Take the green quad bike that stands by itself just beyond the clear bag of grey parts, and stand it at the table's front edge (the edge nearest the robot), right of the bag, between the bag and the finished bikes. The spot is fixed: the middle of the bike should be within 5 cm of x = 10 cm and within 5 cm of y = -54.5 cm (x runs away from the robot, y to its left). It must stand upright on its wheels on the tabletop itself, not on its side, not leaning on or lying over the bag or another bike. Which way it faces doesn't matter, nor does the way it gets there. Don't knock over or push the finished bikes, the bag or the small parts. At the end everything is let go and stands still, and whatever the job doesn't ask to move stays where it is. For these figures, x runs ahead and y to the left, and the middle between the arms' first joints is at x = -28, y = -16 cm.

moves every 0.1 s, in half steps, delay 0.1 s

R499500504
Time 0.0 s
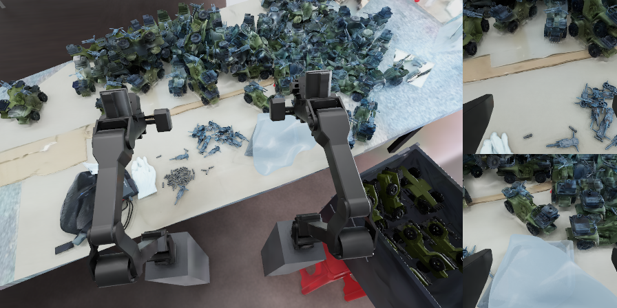C559 R545646382493563578600499510087 L429645372493562578600500510087

R497502514496494496500
R496506530490488493500
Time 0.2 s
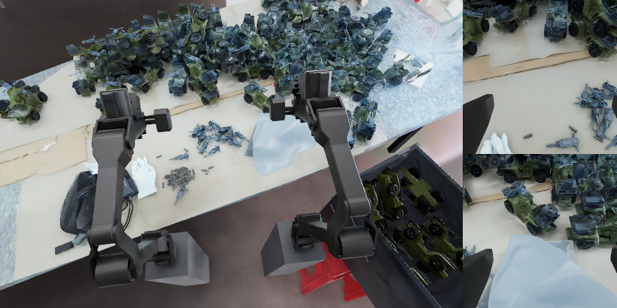C559 R545646383493563577599498510086 L429645372493562578600500510087

R496510544487484490500
R495516557486480489500
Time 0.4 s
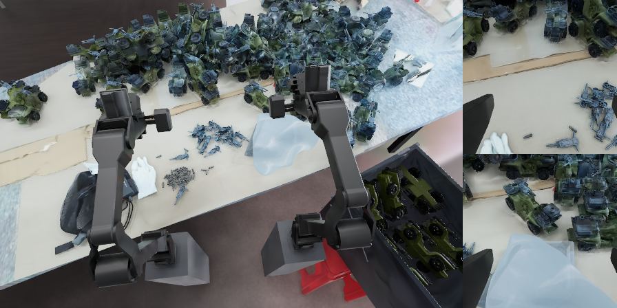C559 R545646386491566574599496515086 L429645372493562578600500510087

R494526567484476487500
R497536575483472489500
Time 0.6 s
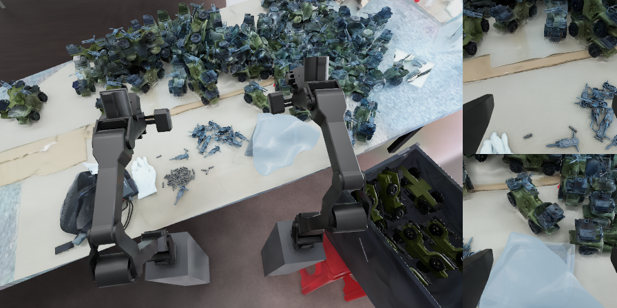C559 R544649392489571570597494522086 L429645372493562578600500510087

R500544581481468490500
R501554582481466490500
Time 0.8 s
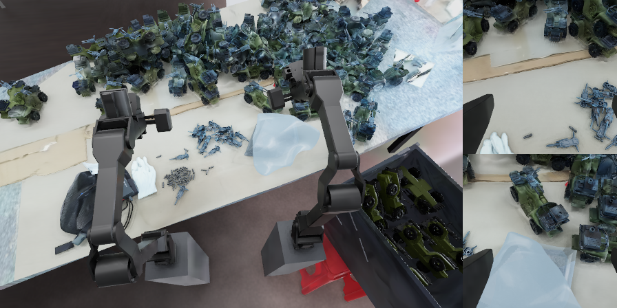C559 R544653400484575564594492533086 L429645372493562578600500510087

R505564581482466493500
R505570575484468496500
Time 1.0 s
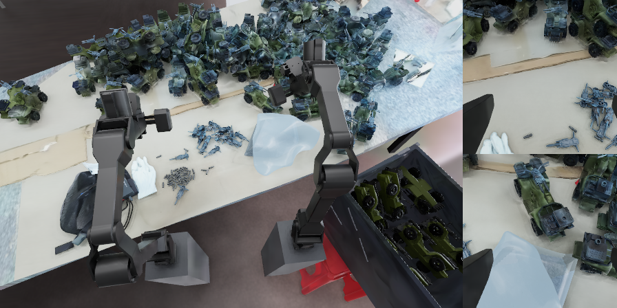C559 R544659408479580556589492544086 L429645372493562578600500510087

R508574569486468497500
R511578561487470499500
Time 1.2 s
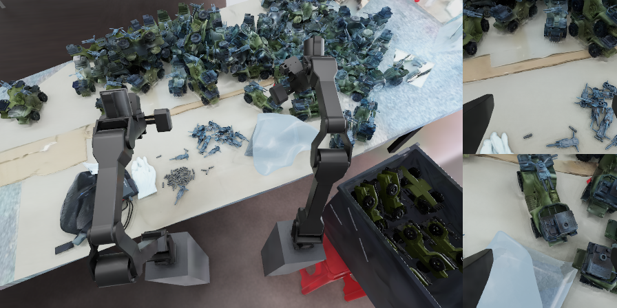C559 R545667415474583549584494554086 L429645372493562578600500510087

R512574551490472502500
R510572541492476503500
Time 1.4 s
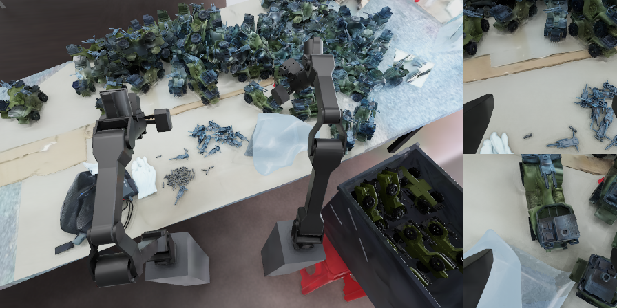C559 R546675421469585542578497563086 L429645372493562578600500510087

R509558531493480504500
R506544523496486504500
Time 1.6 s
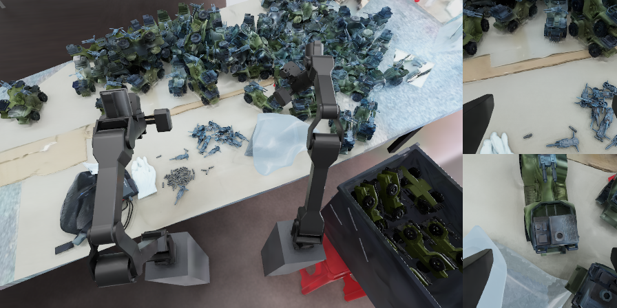C559 R548682425465586537573500569086 L429645372493562578600500510087

R504524513499492501500
R500510506
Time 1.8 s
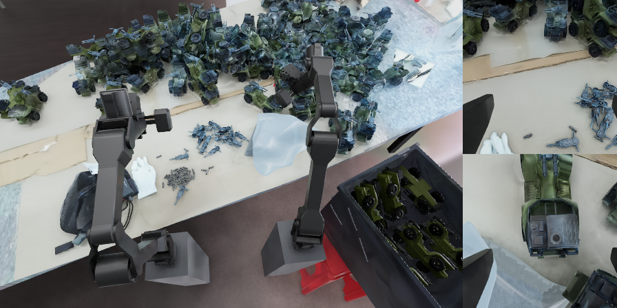C559 R548686426462586534570503572086 L429645372493562578600500510087

hold
hold
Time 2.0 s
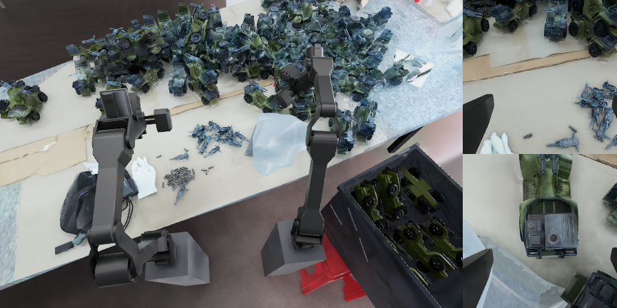C559 R548687427461586534569503572086 L429645372493562578600500510087

hold
hold
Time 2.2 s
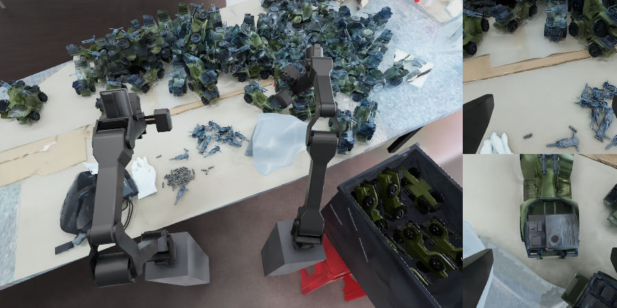C559 R548687427461586534569503572086 L429645372493562578600500510087

R490524516
R468574541501498499500
R461590546503496497500
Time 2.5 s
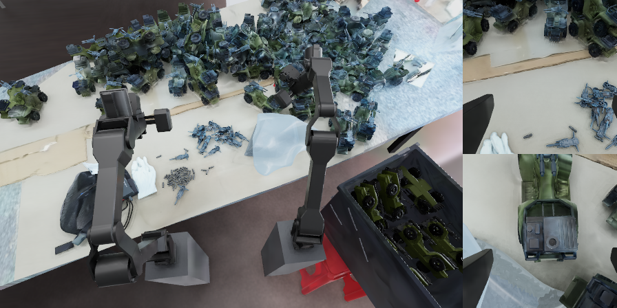C559 R547690429462586534569502573086 L429645372493562578600500510087

R475556523
R494512506
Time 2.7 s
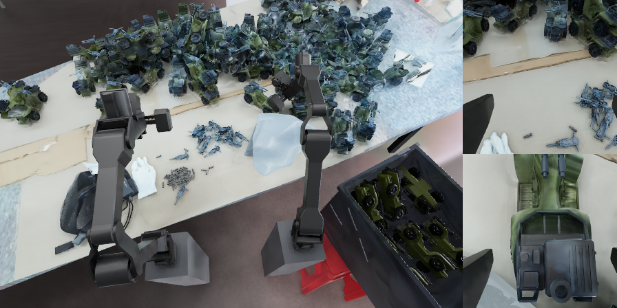C559 R543699433462586534568501574086 L429645372493562578600500510087

R501496501
hold
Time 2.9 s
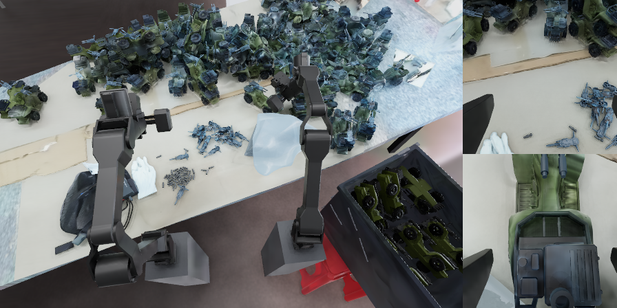C559 R543700433462586534568501574086 L429645372493562578600500510087

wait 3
R500500500500500500495
R500500500500500500495
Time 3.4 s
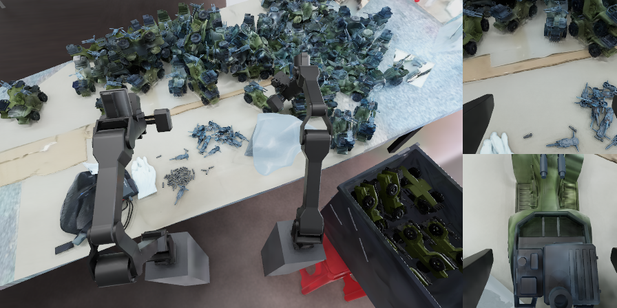C559 R543700433462586534568501574085 L429645372493562578600500510087

R500500500500500500490
R500500500500500500490
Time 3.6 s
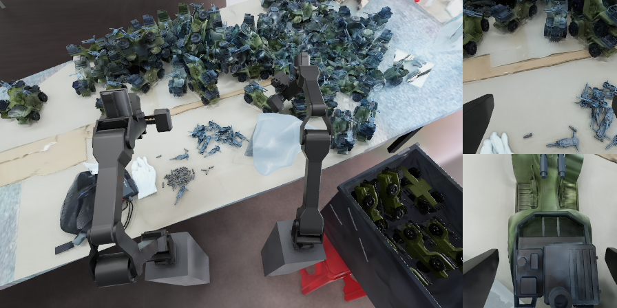C559 R543700433462586534568501574078 L429645372493562578600500510087

R500500500500500500495
R500500500500500500490
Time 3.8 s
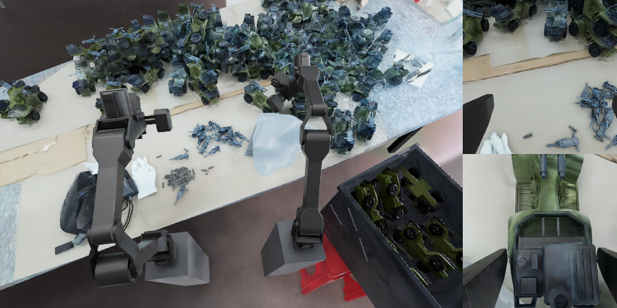C559 R543700433462586534568501574067 L429645372493563578600500510087

R500500500500500500490
R500500500500500500490
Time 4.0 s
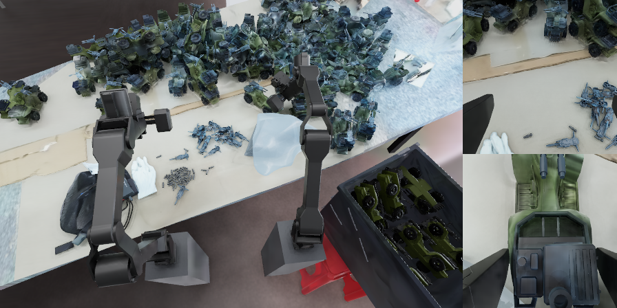C559 R543700433462586534568501574057 L429645372493563578600500510087

R500500500500500500490
R500500500500500500490
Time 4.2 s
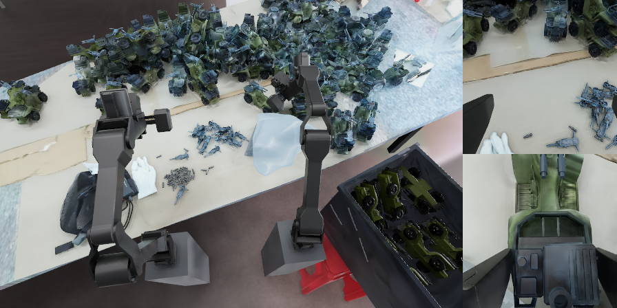C559 R543700433462586534568501574052 L429645372493563578600500510087

R500500500500500500490
R500502500500500500495
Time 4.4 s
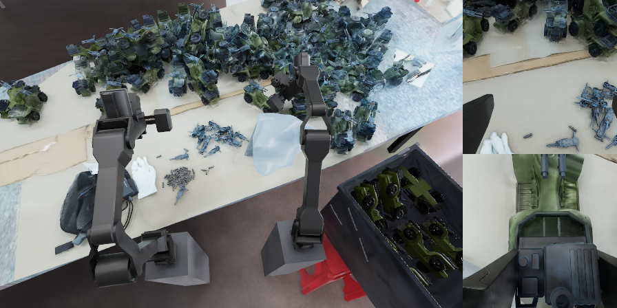C559 R543700433462586534568501574046 L429645372493563578600500510087

R500500500500500500495
R500500500500500500490
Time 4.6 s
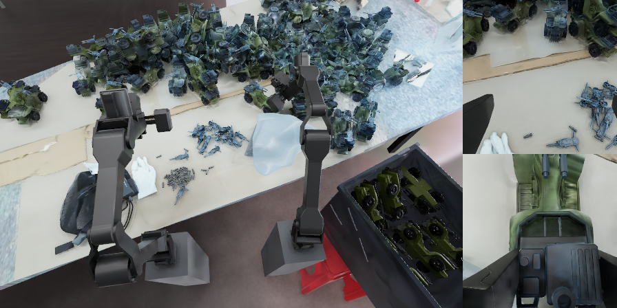C559 R543700433462586534568501574045 L429645372493563578600500510087

R501498499500500500495
R500500500500500500495
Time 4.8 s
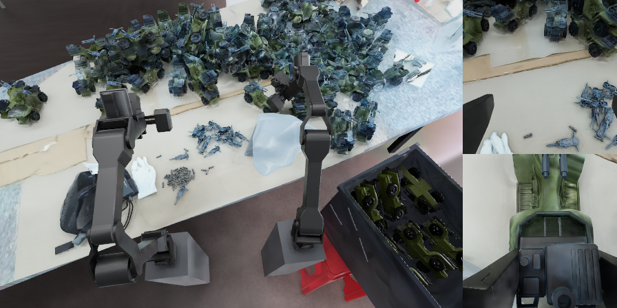C559 R543700433462586534568501573045 L429645372493563578600500510087

R500502500500500500495
R500500500500500500505
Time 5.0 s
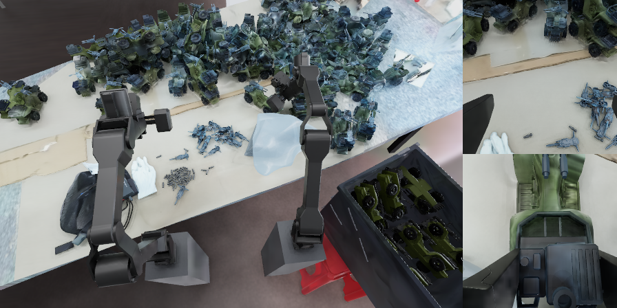C559 R543700433462586534568501573045 L429645372493563578600500510087

R501460496503510503500
R503376483510528507500
R504312465517542514500
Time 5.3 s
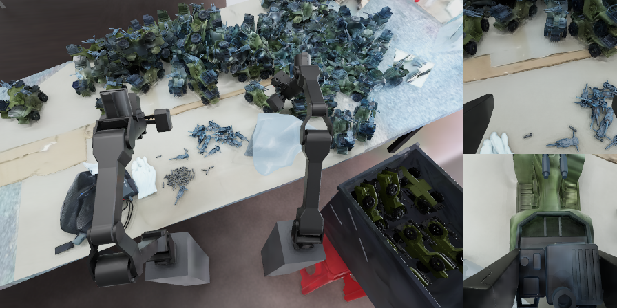C559 R543695432463586536571501570045 L429645372493563578600500510087

R504332462517536514500
R503424477507516507500
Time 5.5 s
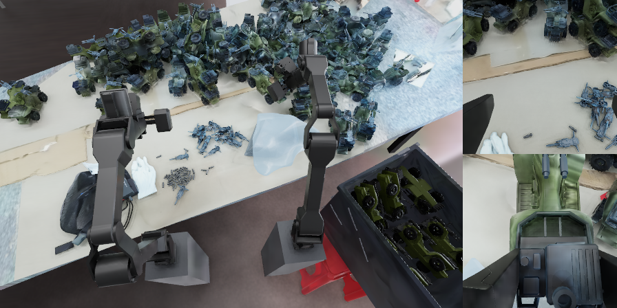C559 R543675429466581548581500559045 L429645372493563578600500510087

R500488494
R500504500
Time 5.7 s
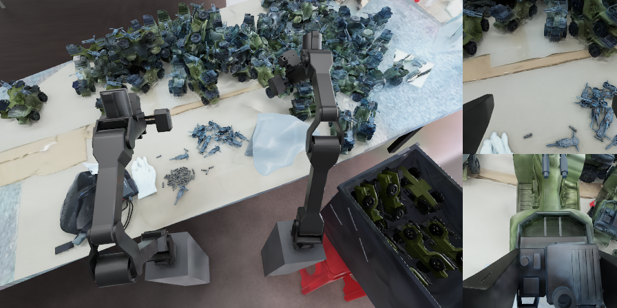C559 R543669428466580550583500555045 L429645372493563578600500510087

hold
hold
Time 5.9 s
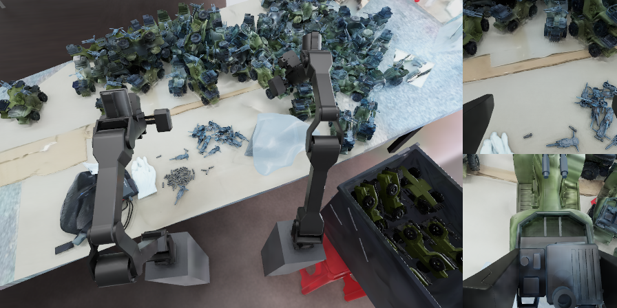C559 R543670427466580550583500555045 L429645372493563578600500510087

R507496496500502500500
R521488481499508501500
R546474461497518500500
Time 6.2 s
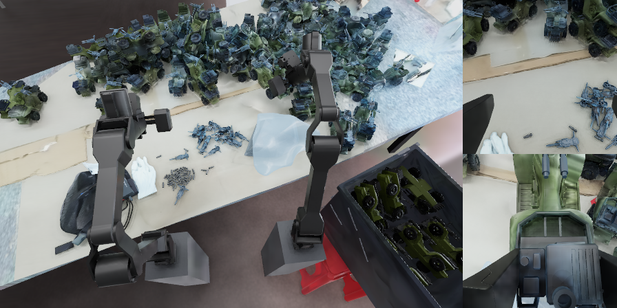C559 R544669427467580550584501555045 L429645372493563578600500510087

R569464438497526497500
R582462418496532499500
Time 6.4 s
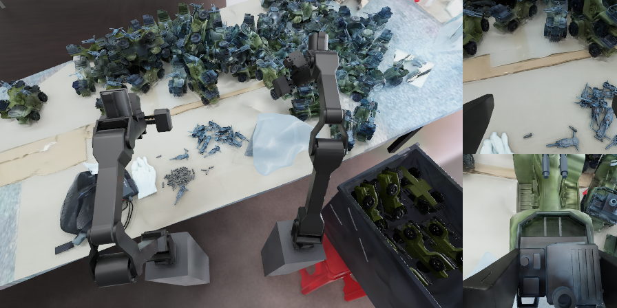C559 R549666422471581551587501549045 L429645372493563578600500510087

R586464397494538500500
R586466380493542499500
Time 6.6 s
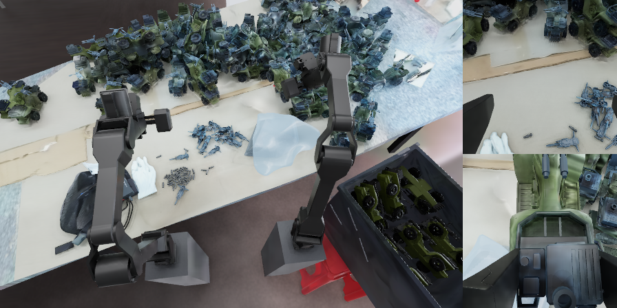C559 R558662413477582553592501538045 L429645372492563578600500510087

R583474366493544499500
R573486359493546499500
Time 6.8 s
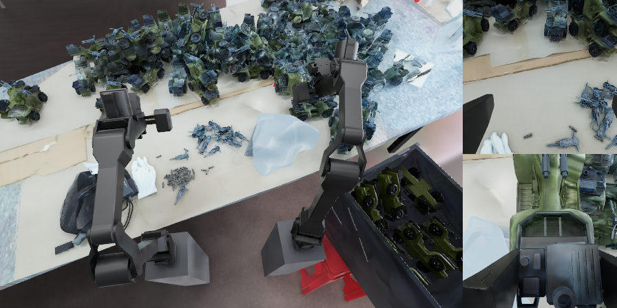C559 R566658401486583554597501524045 L429645372492563578600500510087

R562498356496546499500
R549510361496544499500
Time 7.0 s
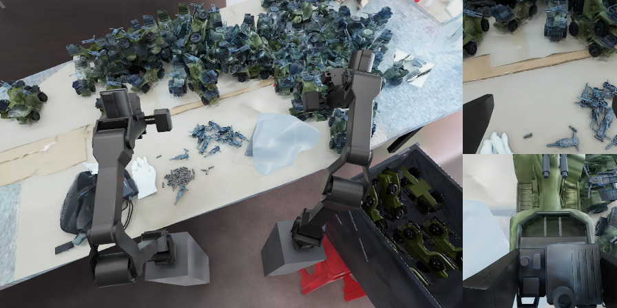C559 R573657386495584554600501508045 L429645372492563578600500510087

R537516371496540499500
R527522387496536499500
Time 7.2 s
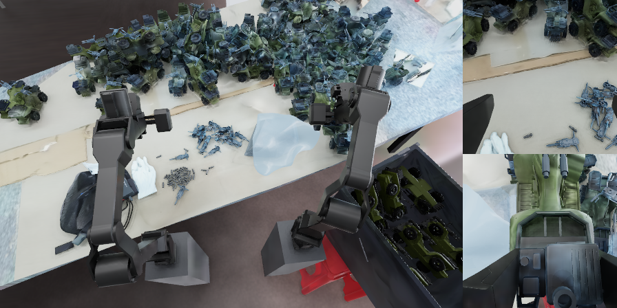C559 R578658372504585553600500493045 L429645372492563578600500510087

R517524408497530500500
R510520432497522500500
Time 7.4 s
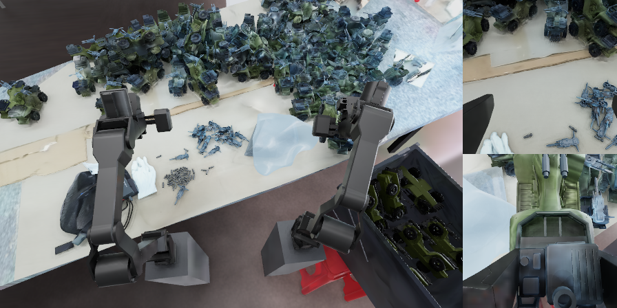C559 R580660362510586551598499482045 L429645372492563578600500510087

R507512459499514499500
R503504483
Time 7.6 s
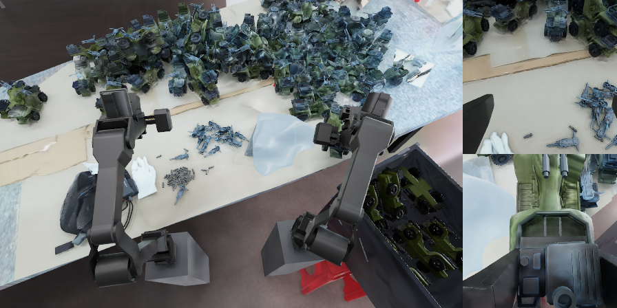C559 R581661355514586549597499475045 L429645372492563578600500510087

hold
hold
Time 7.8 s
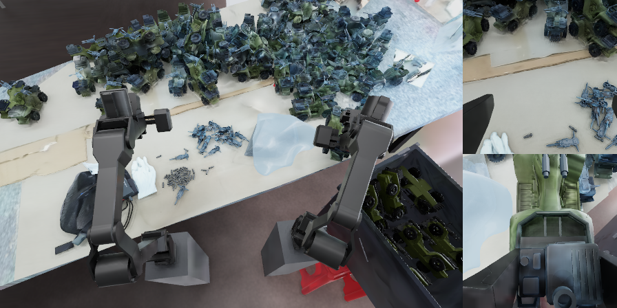C559 R581662354515586549596498474045 L429645372492563578600500510087

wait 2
R502506507500498500500
R507528524499490501500
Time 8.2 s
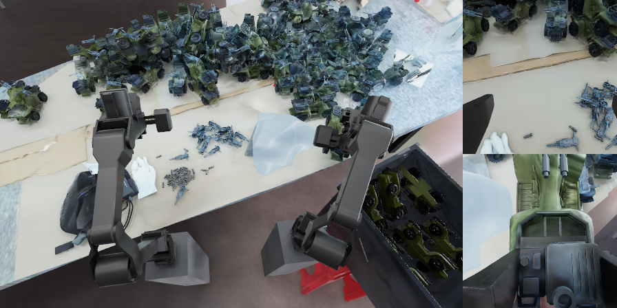C559 R581662354515586549596498473045 L429645372492563578600500510087

R513558544499482501500
R515586556499476501500
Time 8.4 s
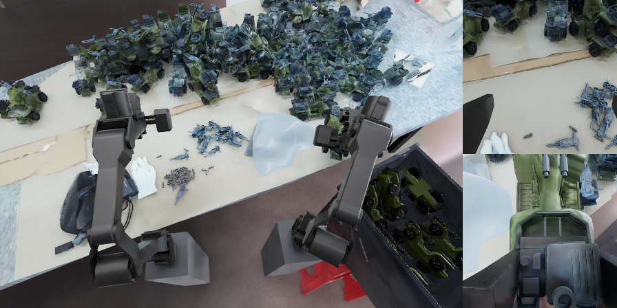C559 R582665357513586549597499477045 L429645372492563578600500510087

R513604558500474500500
R509614551500472500500
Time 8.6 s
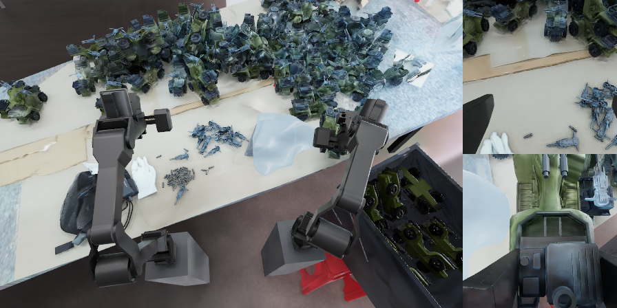C559 R583675363508586550599499485045 L429645372492563578600500510087

R505614538500472500500
R499600527500474500500
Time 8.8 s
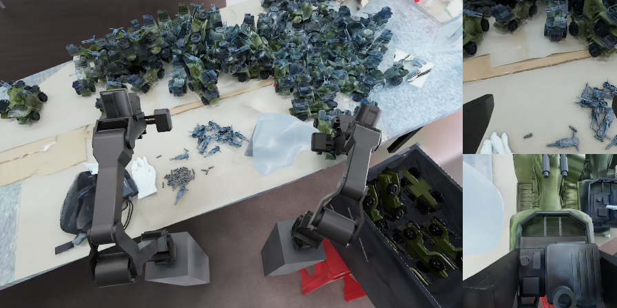C559 R584686367503586551600499495045 L429645372492563578600500510087

R496580516500480500500
R496550507500488500500
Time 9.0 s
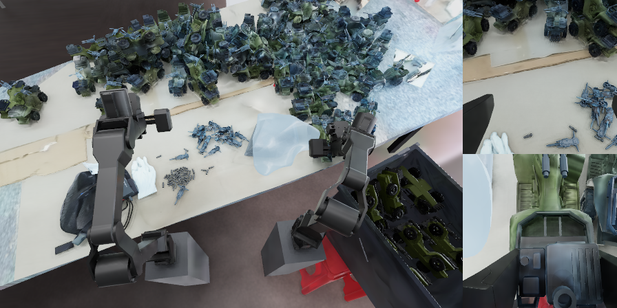C559 R584696369499586551600499503045 L429645372492563578600500510087

R496520501
R497504500
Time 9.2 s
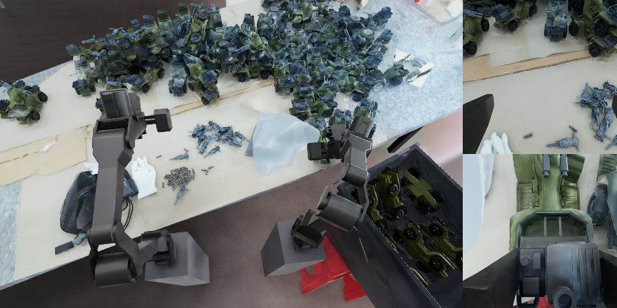C559 R584699370497586551600499507045 L429645372492563578600500510087

R499504499
R500504497
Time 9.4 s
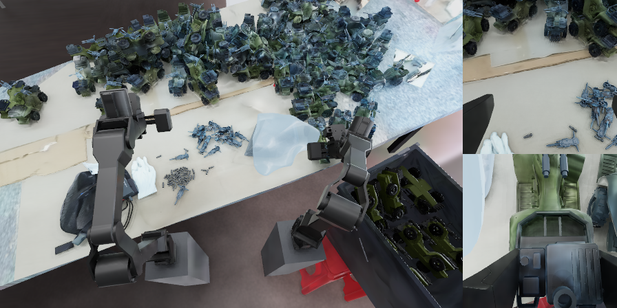C559 R584699370497586552600499507045 L429645372492563578600500510087

hold
R499504499
R499504499
R500504497
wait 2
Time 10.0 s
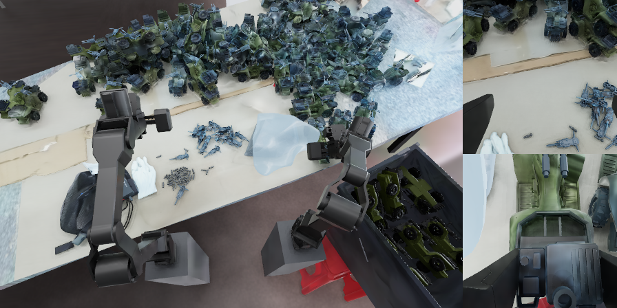C559 R584699370497586552600499507045 L429645372492563578600500510087

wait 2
R499502499500500500522
R499502499500500500522
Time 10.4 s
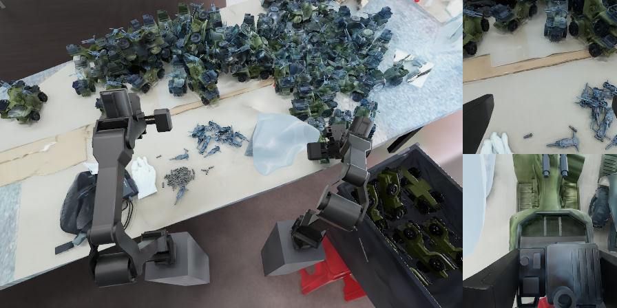C559 R584700370497586551600500507049 L429645372492563578600500510087

R500498500500500500513
R501494504
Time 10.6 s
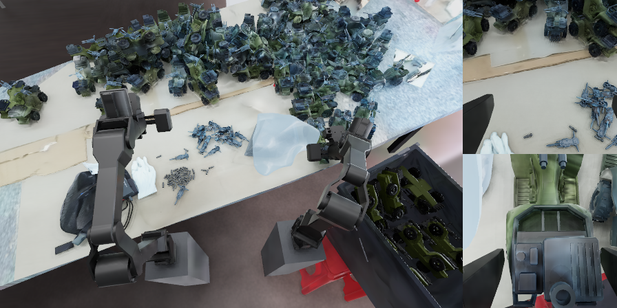C559 R584701370497586550600500507068 L429645372492563578600500510087

R500496503
hold
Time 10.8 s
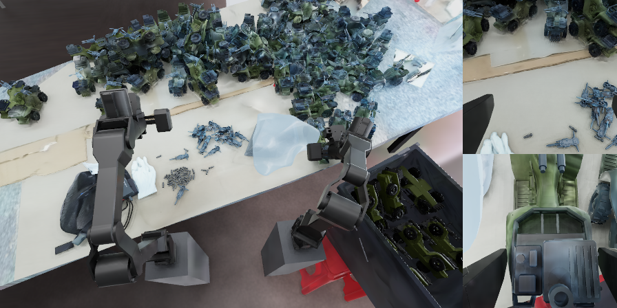C559 R584700370497586551600499507065 L429645372492563578600500510087

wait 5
R501486496
R498450484503502500500
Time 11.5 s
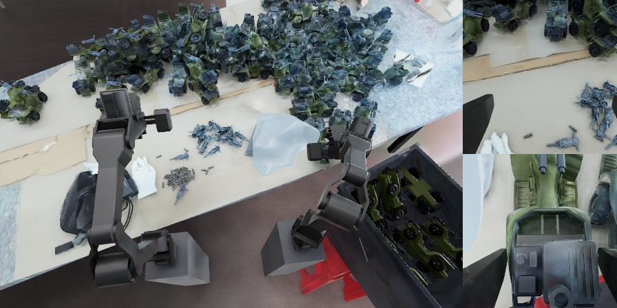C559 R584700370497586551600499507065 L429645372492563578600500510087

R495412468504504501500
R488394455506504500500
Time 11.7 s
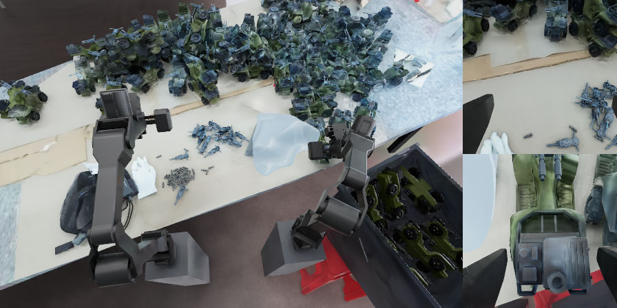C559 R584694368497585552600500506065 L429645372492563578600500510087

R482402449
R485434461503502500500
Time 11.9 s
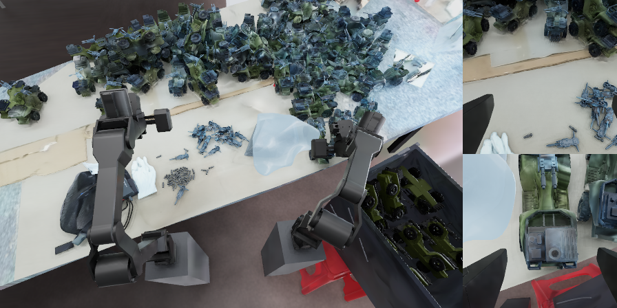C559 R582683364498584553600500504065 L429645372492563578600500510087

R493472482
R500494497
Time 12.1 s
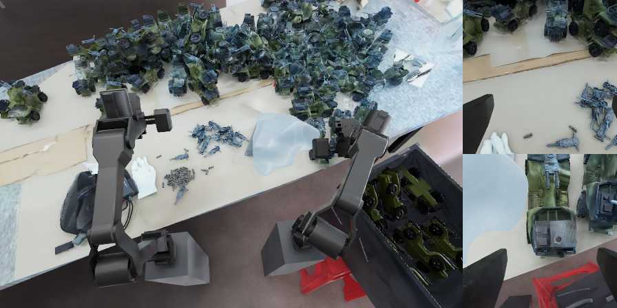C559 R581677360498584554600500504065 L429645372492563578600500510087

hold
hold
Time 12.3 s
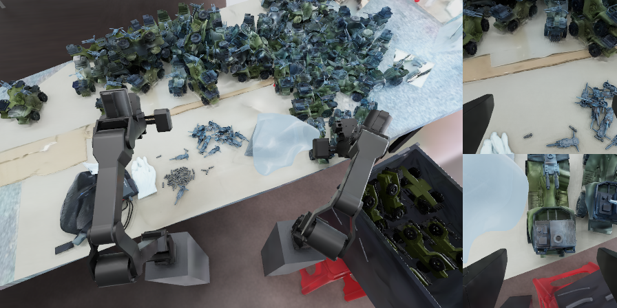C559 R581677360498584554600500504065 L429645372492563578600500510087

hold
hold
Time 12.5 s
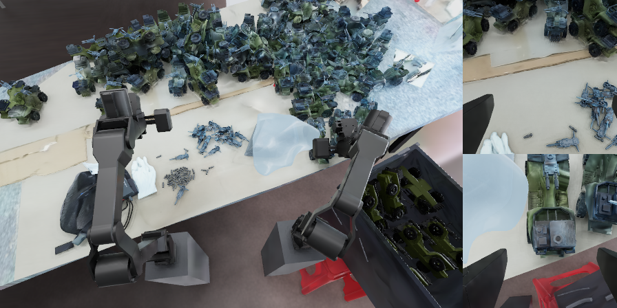C559 R581677360498584554600500504065 L429645372492563578600500510087

hold
hold
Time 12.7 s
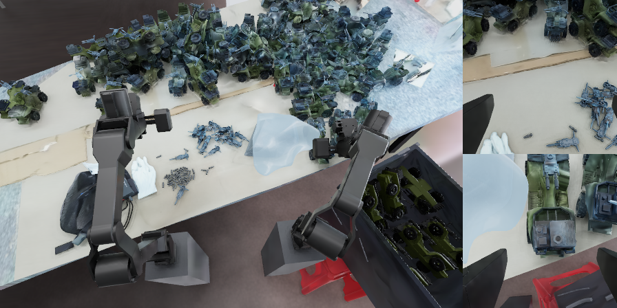C559 R581677360498584554600500504065 L429645372492563578600500510087

hold
hold
